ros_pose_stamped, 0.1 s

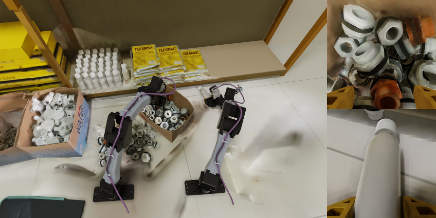R 558 -366 12, 73 40 -55, 47 -88 -1, 40. L 482 -15 114, 46 -18 -87, -39 -92 -1, 57. Camera -152 -10 968, 56 -4 -83, -6 -100 0
right_pose: {position: {x: 0.5578, y: -0.3662, z: 0.0123}, orientation: {x: -0.856, y: -0.211, z: -0.457, w: 0.119}}
right_gripper: {position: 0.0405}
left_pose: {position: {x: 0.4821, y: -0.0149, z: 0.1139}, orientation: {x: 0.948, y: -0.191, z: 0.252, w: 0.047}}
left_gripper: {position: 0.0573}

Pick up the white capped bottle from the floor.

right_pose: {position: {x: 0.5540, y: -0.3628, z: 0.0206}, orientation: {x: -0.831, y: -0.209, z: -0.499, w: 0.129}}
right_gripper: {position: 0.0416}
left_pose: {position: {x: 0.4778, y: -0.0109, z: 0.1743}, orientation: {x: 0.951, y: -0.173, z: 0.248, w: 0.062}}
left_gripper: {position: 0.0585}
